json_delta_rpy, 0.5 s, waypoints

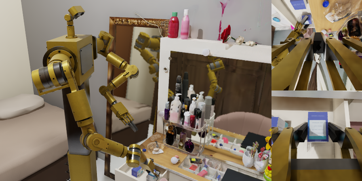R 467 -160 69, 27 49 -83, 88 -48 1, 46. L 328 25 287, 68 -47 -57, 57 82 0, 0. Camera 479 -1436 1104, -9 93 -34, 99 10 0

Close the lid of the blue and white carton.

{"right": {"position": {"x": -3.5, "y": 0.5, "z": -10.7}, "rotation": {"roll": 0.2, "pitch": 0.6, "yaw": -0.5}, "grip": 0.48}, "left": {"position": {"x": -0.2, "y": 0.0, "z": 0.0}}}
